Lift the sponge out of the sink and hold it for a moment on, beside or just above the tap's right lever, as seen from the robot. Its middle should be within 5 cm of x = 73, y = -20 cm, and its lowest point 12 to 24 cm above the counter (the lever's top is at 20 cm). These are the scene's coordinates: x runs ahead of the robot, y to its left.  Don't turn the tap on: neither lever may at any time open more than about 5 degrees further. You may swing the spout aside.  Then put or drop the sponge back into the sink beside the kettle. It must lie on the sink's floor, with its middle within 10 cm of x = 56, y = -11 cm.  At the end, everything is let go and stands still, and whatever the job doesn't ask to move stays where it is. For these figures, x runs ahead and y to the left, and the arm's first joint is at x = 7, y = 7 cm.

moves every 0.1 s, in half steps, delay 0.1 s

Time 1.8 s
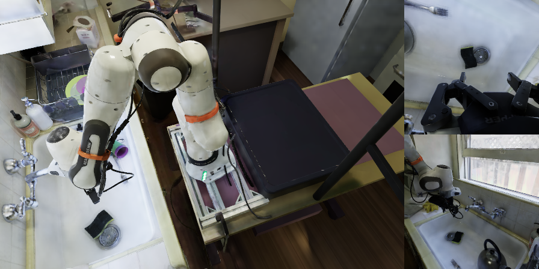C555 R389742348498599486565490425081e469595379

R478590479508474502500
R480570482506480501500
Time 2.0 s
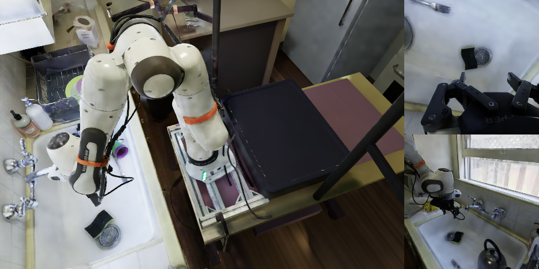C555 R388747347499599488570492429081e464597375

R477576483506480501500
R474580486507478504500
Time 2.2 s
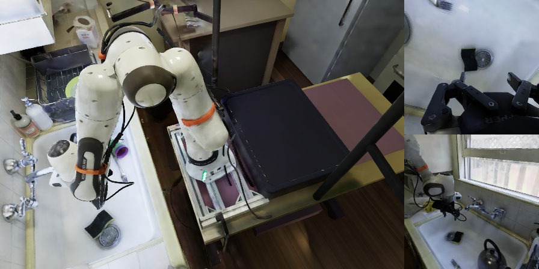C555 R387753346500599490573493432081e459600372

R472590485507476504500
R477572488505482503500
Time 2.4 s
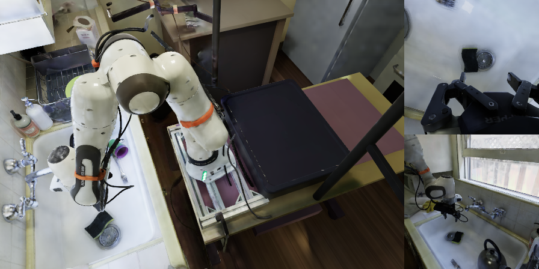C555 R386758346499600492577495436081e455603369

R474578490505484503500
R471582491505484503500
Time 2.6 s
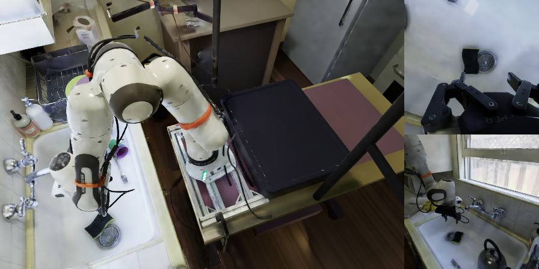C555 R385764345499600494580497440081e451607366

R466588491505482503500
R465598490504484502500
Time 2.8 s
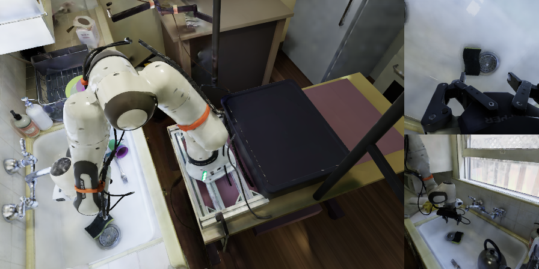C555 R384769344499600495582498442081e447611363

R464600492504486502500
R465590492501488503500
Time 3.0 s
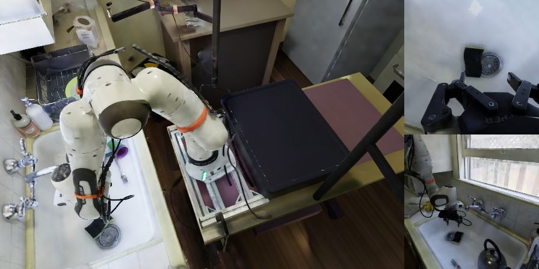C555 R382776343499600497584499445081e443616361

R467580493501492503500
R472568494499494502500
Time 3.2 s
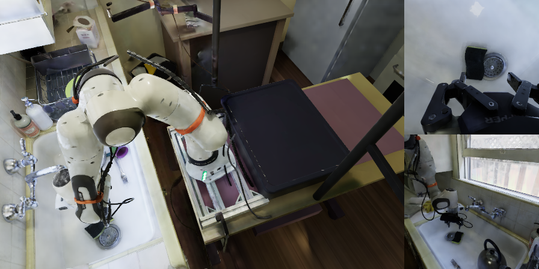C555 R380782343499600497585500447081e439621359

R474556493
R477546492
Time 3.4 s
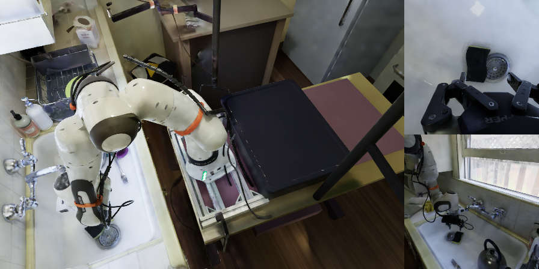C555 R379787343499600498585500447081e436625358

R482530495
R486524497
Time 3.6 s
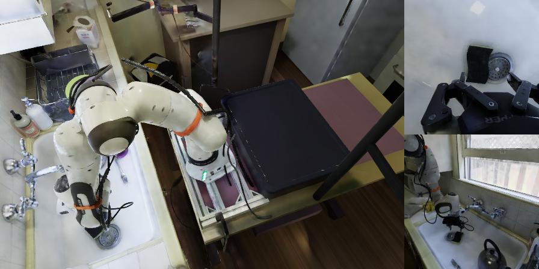C555 R378790342499600498585500448081e434628357

R488520498
R489520496
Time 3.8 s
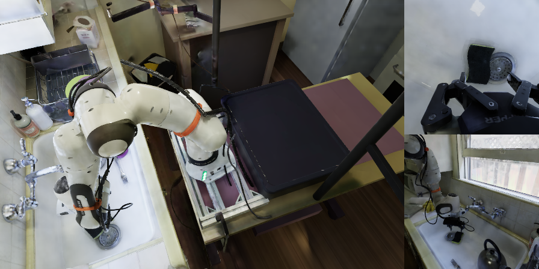C555 R377792342499600498585500448081e433630357

R490522497
R490524497
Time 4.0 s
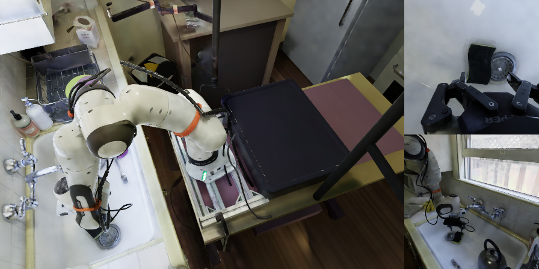C555 R376793342499600497585500448081e432631357

R489524499
R491520500
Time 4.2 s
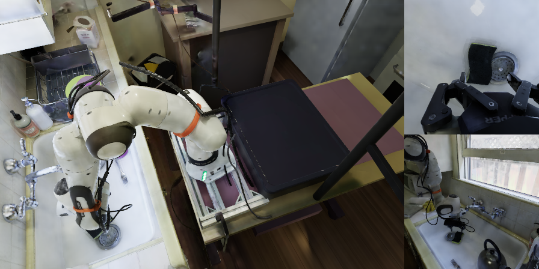C555 R376794341499600497585500448081e431632357

R493514501
R496508500
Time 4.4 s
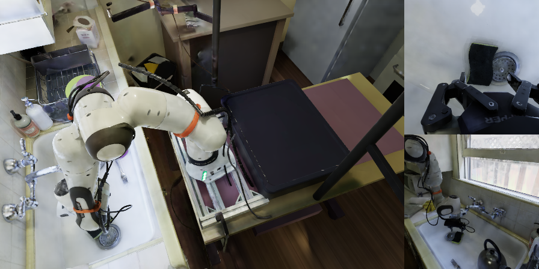C555 R376796341499600497585500447081e431634356

R496504500
hold
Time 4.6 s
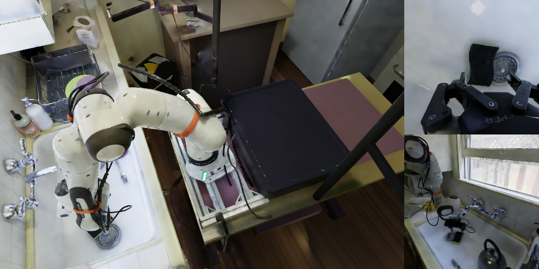C555 R375796341499600497585500448081e430634356

hold
hold
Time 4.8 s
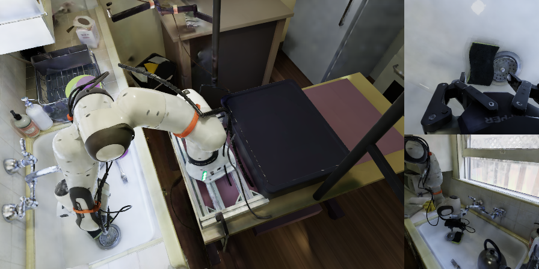C555 R375796341498600497586500448081e430634357

hold
hold
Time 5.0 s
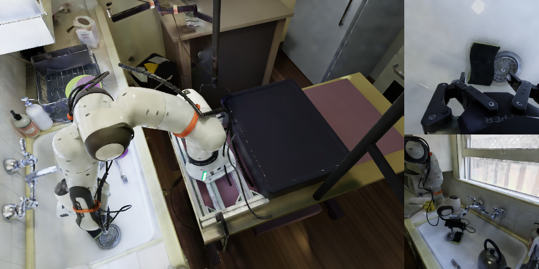C555 R375796341498600497586500449081e430634357

hold
R499528497
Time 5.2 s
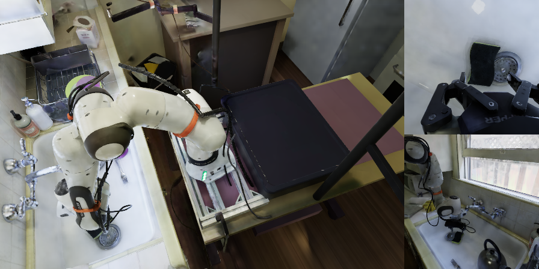C555 R375796341498600497586500449081e430634357

R497550496500498500500
R497556496
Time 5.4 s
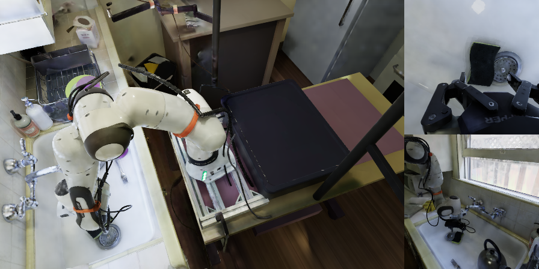C555 R375797341498600497586500449081e429635357

R496562498
R496558500
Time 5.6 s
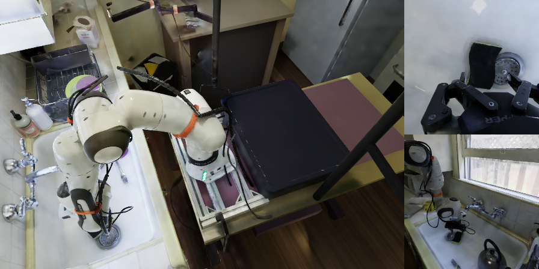C555 R375802341498600497586500450081e428639357

R494550499
R492542498
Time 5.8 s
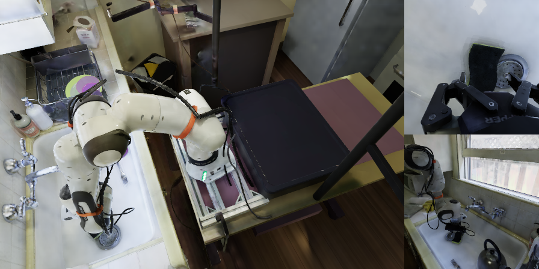C555 R376806341499600497586500450081e426642357

R492528498
R494522499
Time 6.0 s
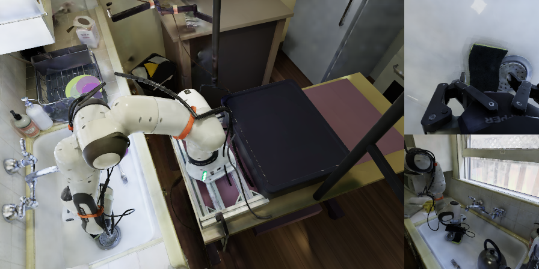C555 R375809341499600497586500450081e425645356

R496518500
R496518498
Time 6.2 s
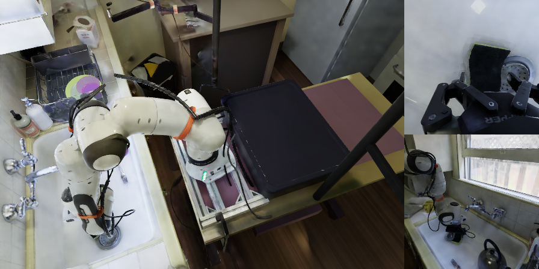C555 R375810341498600497586500450081e425647356

R498520499
R498522499
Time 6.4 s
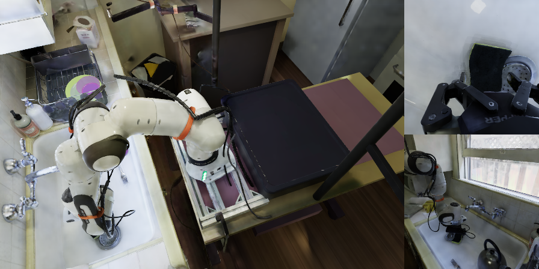C555 R375812341498600497586500450081e424648356

R497518501
R497512501
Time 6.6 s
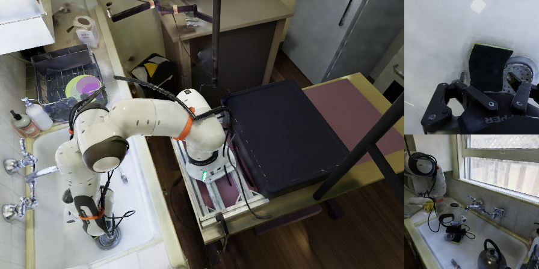C555 R375813340498600497586500450081e424649356

R497506501
hold
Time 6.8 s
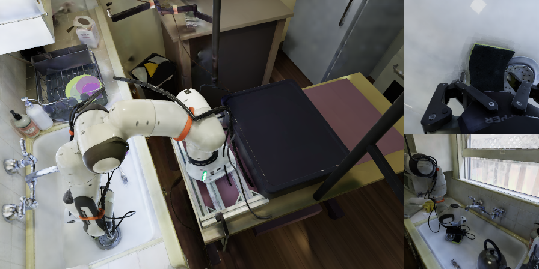C555 R375814341498600497586500450081e424650356

hold
hold
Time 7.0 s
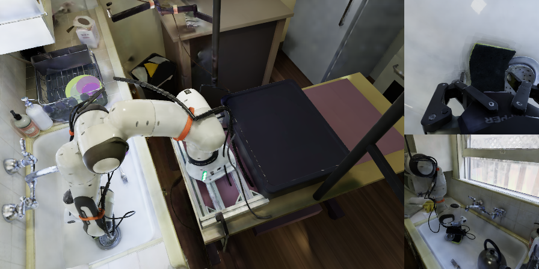C555 R374814340498600497586500450081e424650356

hold
hold
R502502501500500500460
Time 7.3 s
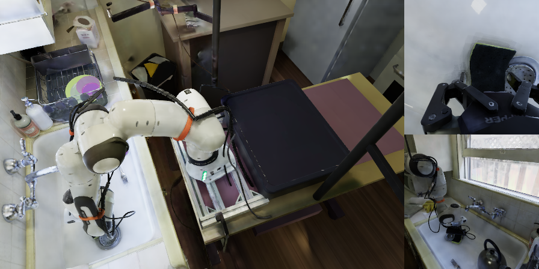C555 R374814340498600497586500450081e424650356

R502502501500500500460
R502500501500500500460
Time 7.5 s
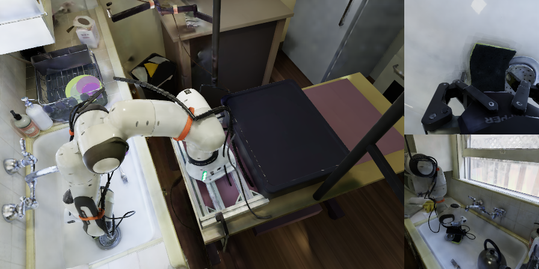C555 R374814341498600497586500450075e423650356

R500500500500500500460
R500500500500500500460
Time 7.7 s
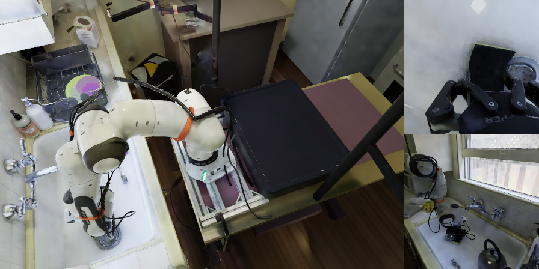C555 R374814341498600497586500450060e423650356

R506500501500498500460
R506500501500498500460
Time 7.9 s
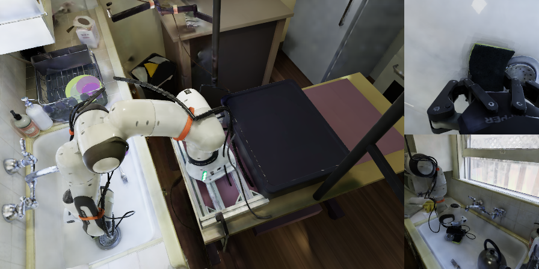C555 R374814341498600496586500450057e423650356

R506500501500500500460
R506500501
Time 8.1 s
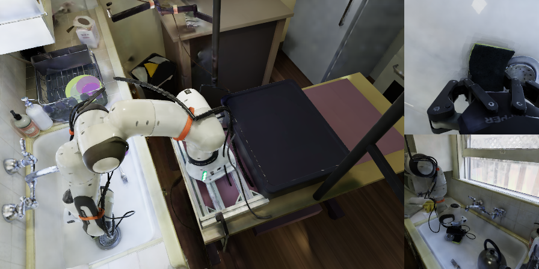C555 R374814340498600496587500450057e423650356

R506500501
R506500501
R506500501
R506484501
R508468502
R512440507
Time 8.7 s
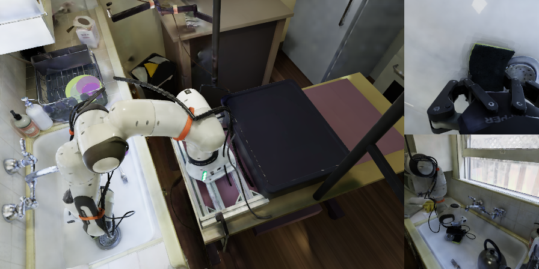C555 R374814340498600496587500450057e423650356

R518410510
R530376516501504498490
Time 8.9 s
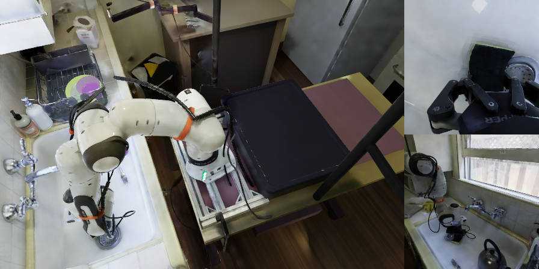C555 R374812341497600496587500450057e424648357

R543352526501508498490
R561338538501512498490
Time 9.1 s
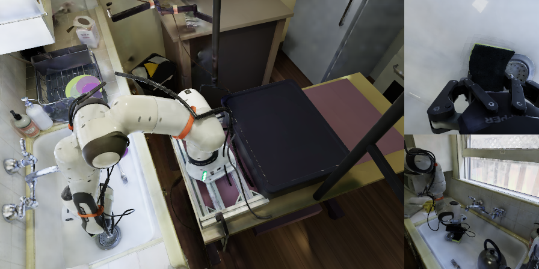C555 R374806341496600496587501450057e426643358

R556372535502512496490
R567370541502516496490
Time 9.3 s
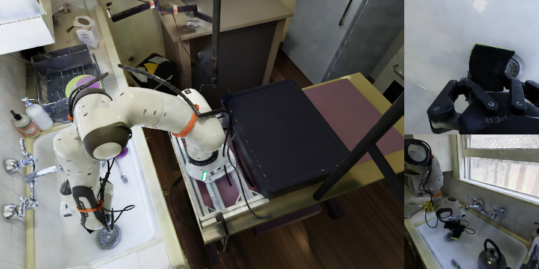C555 R376796342496600496586502449057e429634359

R572368548502520496490
R577356556501522498490
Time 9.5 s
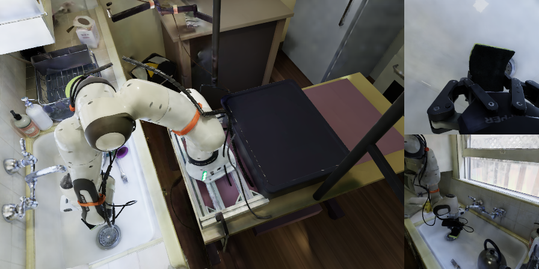C555 R379789345495600496585502448057e433627361

R573346567501526498490
R557376550499522497490
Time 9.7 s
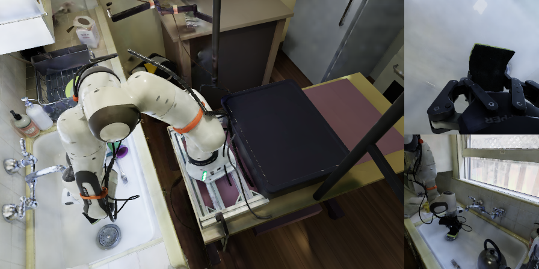C555 R383781349494600497583503445057e438619364

R555376553499524497490
R539382567496526498490
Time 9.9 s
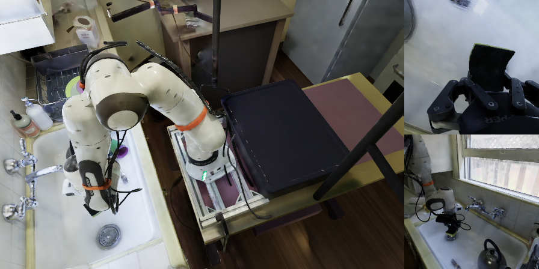C555 R385773354493600497581504441057e444612366

R525380587498528499490
R510392590496528498490
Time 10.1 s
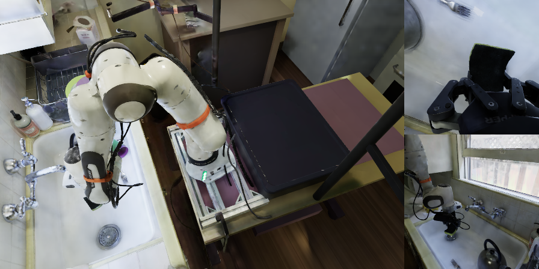C555 R387766359492600498578505437057e450607369

R500404584496524498490
R492418573496522498490
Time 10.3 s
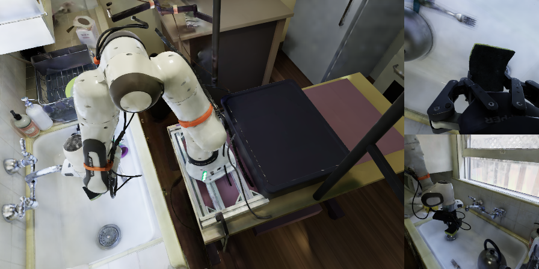C555 R386759368491600499574506433057e455602373

R497442544496516498490
R489450542495516497490
